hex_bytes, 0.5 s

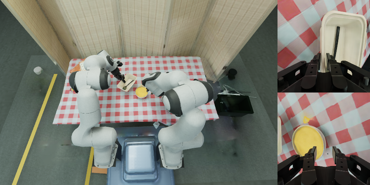R 88 1146 632, -35 93 15, 85 38 -37, 34. L -152 1173 759, 50 80 -32, 67 -59 -44, 14. Camera 1246, -1 88 48, 100 1 0

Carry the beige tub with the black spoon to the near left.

80E7FD81180080080098A7EB7F67FC800800800D50
